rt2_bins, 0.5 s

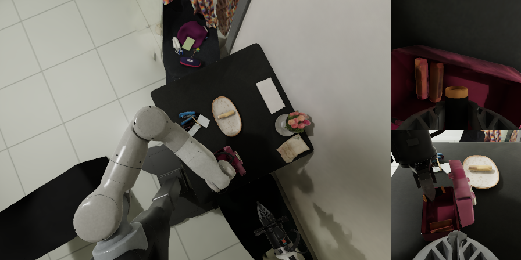R 455 -98 206, 0 87 -50, 100 0 0, 0. L 397 98 88, 16 -8 -98, -34 93 -13, 18. Camera 316 275 940, 4 6 -100, 91 -42 1

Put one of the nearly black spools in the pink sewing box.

0 128 128 128 128 128 128 255 133 123 99 129 124 108 255
